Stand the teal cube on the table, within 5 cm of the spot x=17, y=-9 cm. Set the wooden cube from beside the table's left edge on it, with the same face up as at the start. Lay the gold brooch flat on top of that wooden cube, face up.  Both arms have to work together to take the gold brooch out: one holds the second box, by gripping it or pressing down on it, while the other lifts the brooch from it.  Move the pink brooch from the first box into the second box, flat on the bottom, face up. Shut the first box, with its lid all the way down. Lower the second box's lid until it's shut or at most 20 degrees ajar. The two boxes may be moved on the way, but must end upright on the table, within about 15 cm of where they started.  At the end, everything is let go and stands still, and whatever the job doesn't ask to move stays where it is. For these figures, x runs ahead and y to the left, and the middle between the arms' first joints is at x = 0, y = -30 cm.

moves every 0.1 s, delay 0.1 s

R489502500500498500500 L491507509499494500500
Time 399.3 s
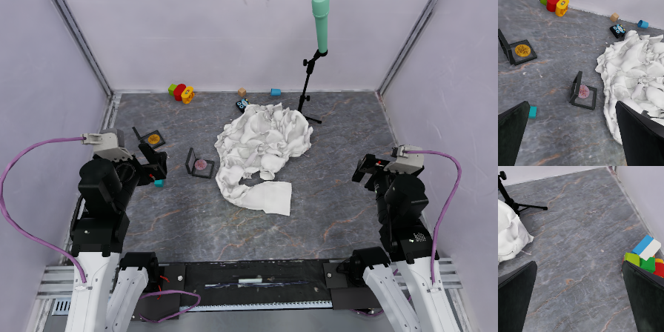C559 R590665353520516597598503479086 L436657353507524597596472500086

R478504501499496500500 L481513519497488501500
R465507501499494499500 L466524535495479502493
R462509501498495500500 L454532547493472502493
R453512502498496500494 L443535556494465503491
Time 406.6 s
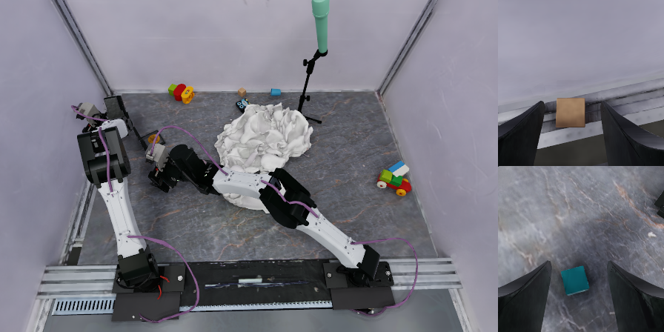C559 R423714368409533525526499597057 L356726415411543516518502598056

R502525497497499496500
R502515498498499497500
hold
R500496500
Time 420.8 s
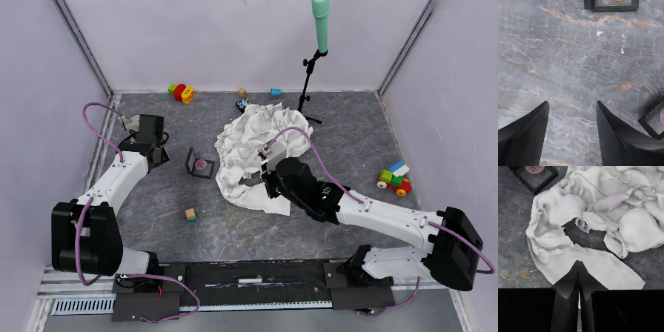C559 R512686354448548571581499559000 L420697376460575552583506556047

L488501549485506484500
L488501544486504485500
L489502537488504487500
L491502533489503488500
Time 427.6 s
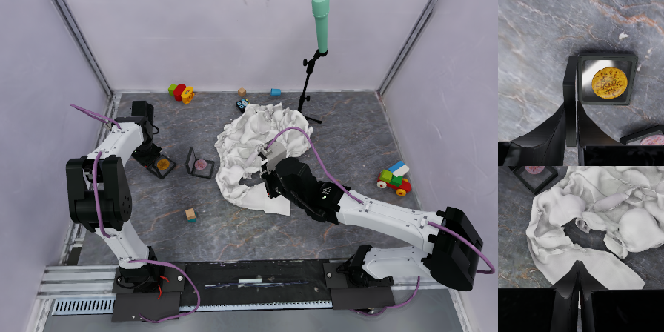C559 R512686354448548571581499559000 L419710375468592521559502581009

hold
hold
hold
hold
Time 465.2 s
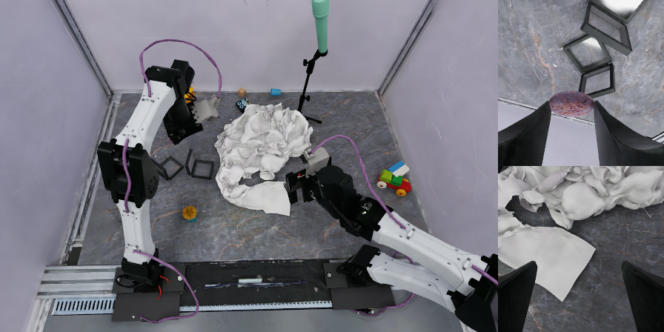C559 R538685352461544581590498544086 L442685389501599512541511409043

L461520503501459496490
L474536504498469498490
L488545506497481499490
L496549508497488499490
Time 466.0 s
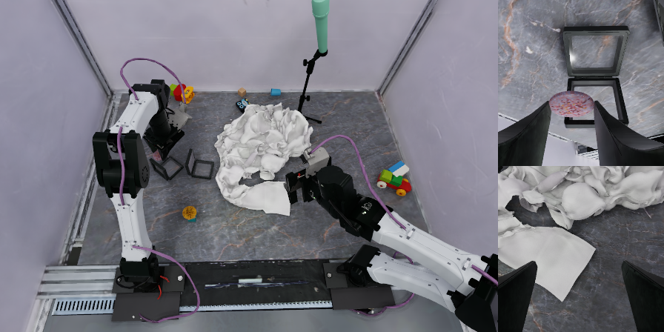C559 R538685352461544581590498544086 L427709386498600499577501436043

L498524508500497500490
L499511507502497500490
L499500507504498500490
L500496507504498500490
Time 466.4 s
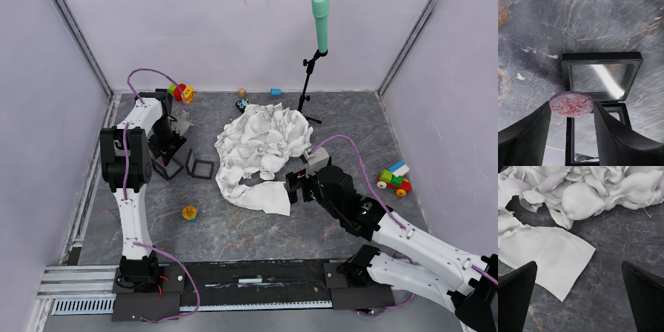C559 R538685352461544581590498544086 L426718387498600495578498437042

L500496505503498500490
L500495504503498500490
L500495504
L500495503
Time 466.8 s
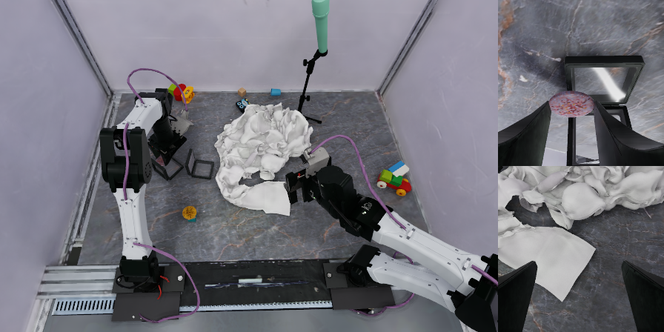C559 R538685352461544581590498544086 L426718388498600496578499438042

L499495502
L499495502
L499495501
L500495501
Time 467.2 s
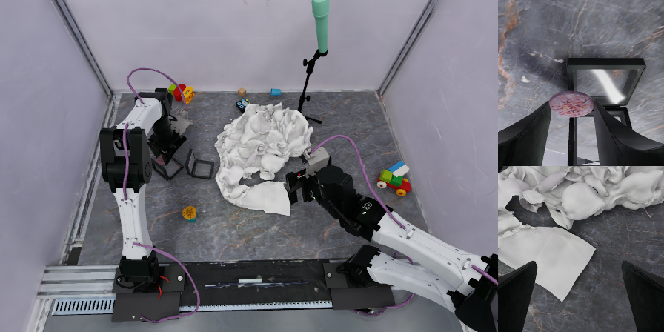C559 R538685352461544581590498544086 L426718388498600497579500439042

L500495501
L500496501
L500496501
L500497501
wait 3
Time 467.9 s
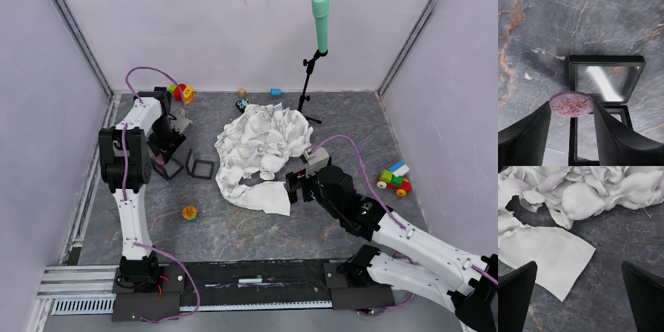C559 R538685352461544581590498544086 L426717388498600498579500439042

hold
L504501498499495500490
L507502496499489500490
L510503494499484500490
L513504493499482500490
L515505492499480500490
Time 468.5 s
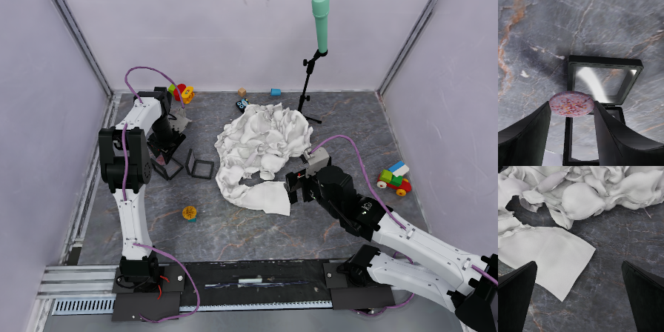C559 R538685352461544581590498544086 L427717388498600498585501447042

L516506492500480500490
L516505492500480500490
L518504493501480500490
L515502496501486500490
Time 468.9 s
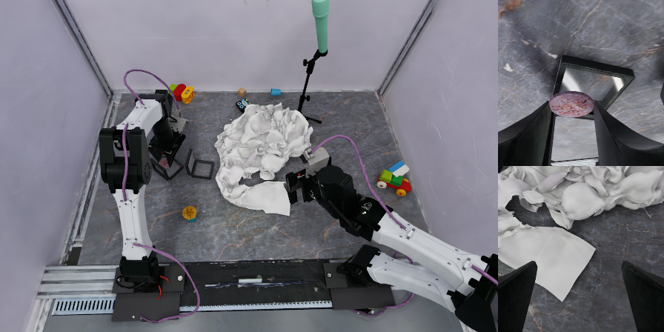C559 R538685352461544581590498544086 L429719385498600497593501464042

L511501498501491499490
L508504500500496499490
L507508499
L506511499
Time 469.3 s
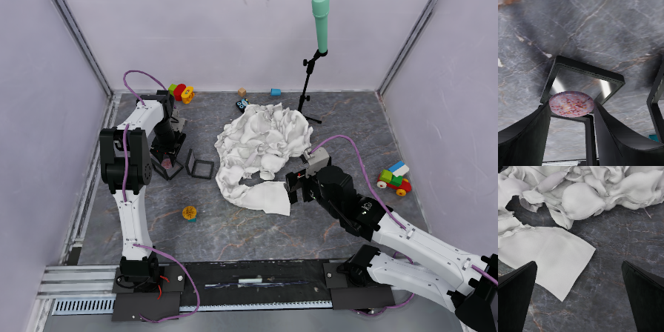C559 R538685352461544581590498544086 L431719385499600498596501473042

L506514498
L506512498
L506510499
L505508499
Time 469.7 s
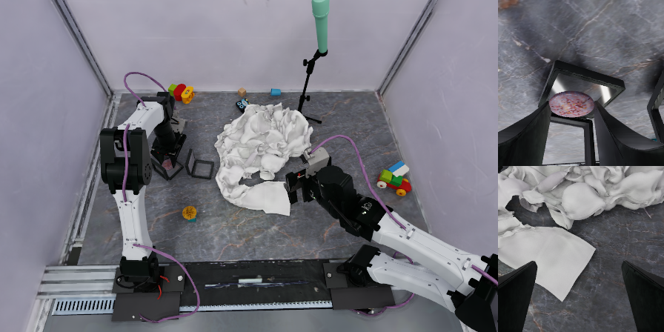C559 R538685352461544581590498544086 L431721385499600499597501474042

L505507499
L505507498
L505507498
L505507497
L504507497
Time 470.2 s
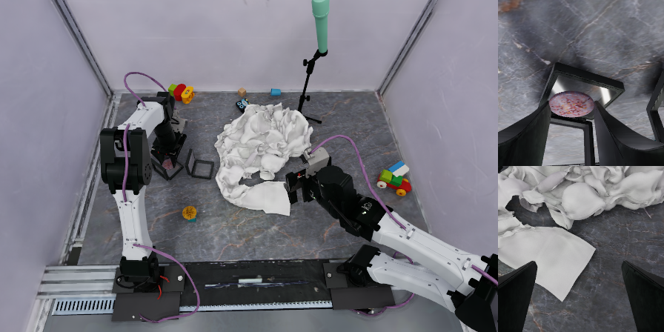C559 R538685352461544581590498544086 L431721385499600499597501474042

L503506497
L501505498
L500504499
L500504499
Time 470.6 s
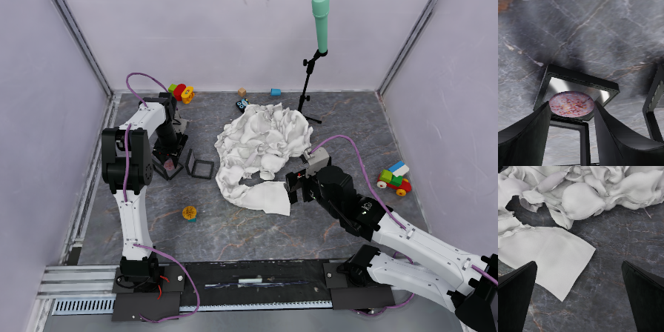C559 R538685352461544581590498544086 L432721385499600499596500473042

L500504499
L500502500
hold
hold
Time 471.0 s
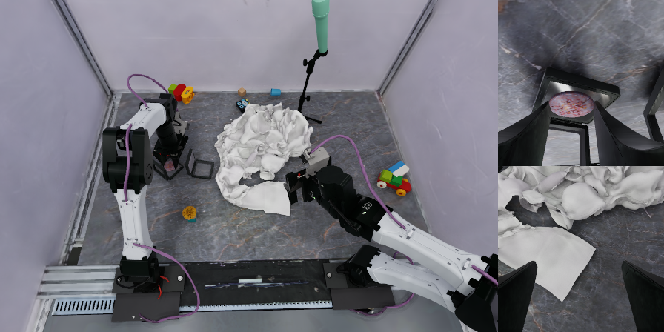C559 R538685352461544581590498544086 L432723384499600498596500474042

hold
L500499500500500501515
L500499500500500501515
L500499500500500501513
hold
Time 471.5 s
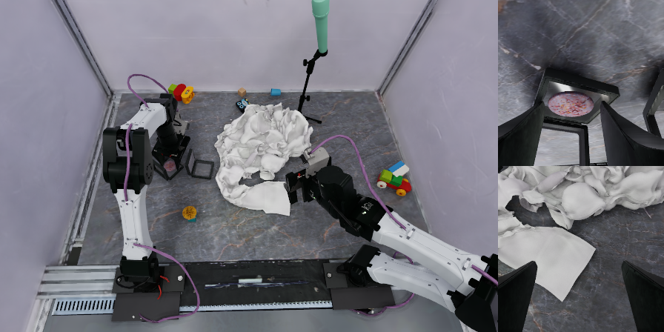C559 R538685352461544581590498544086 L433723384499600498596500474056

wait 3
L499487501
L499474502
L501458502500503501500
L502449499499506502500
L503454493496515504500
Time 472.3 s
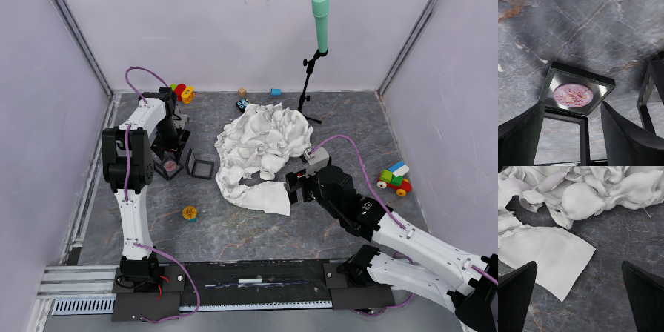C559 R538685352461544581590498544086 L433716387499600500596501473056

L504461489494524506500
L504474487491537509493
L503483487489547512493
L502491489489554514490
